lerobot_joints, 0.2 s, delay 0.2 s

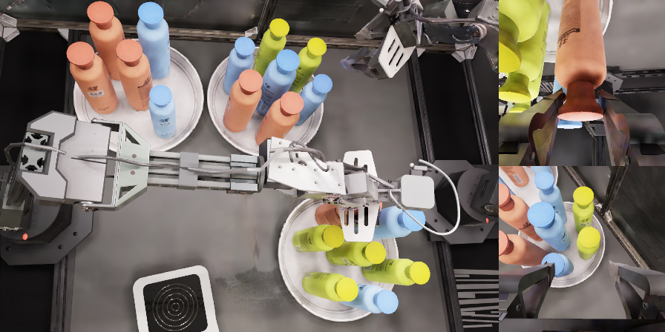R joints -35 -8 10 0 54 0, 254 -122 258, 31 46 -83, 83 -56 0, 65. L joints -3 27 -19 0 42 1, -26 -146 200, -7 -63 -77, 99 -11 0, 36. Camera -109 192 846, 23 -18 -96, -5 -98 17
{"right_j1.pos": -34.7, "right_j2.pos": -7.7, "right_j3.pos": 9.7, "right_j4.pos": -0.3, "right_j5.pos": 54.5, "right_j6.pos": -0.1, "right_grip.pos": 99, "left_j1.pos": -3.1, "left_j2.pos": 26.8, "left_j3.pos": -19.2, "left_j4.pos": 0.4, "left_j5.pos": 42.4, "left_j6.pos": 1.5, "left_grip.pos": 55}

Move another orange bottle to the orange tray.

{"right_j1.pos": -34.7, "right_j2.pos": -7.7, "right_j3.pos": 9.7, "right_j4.pos": -0.3, "right_j5.pos": 54.5, "right_j6.pos": -0.1, "right_grip.pos": 99, "left_j1.pos": -3.4, "left_j2.pos": 26.4, "left_j3.pos": -27.0, "left_j4.pos": 0.9, "left_j5.pos": 50.6, "left_j6.pos": 0.5, "left_grip.pos": 0}
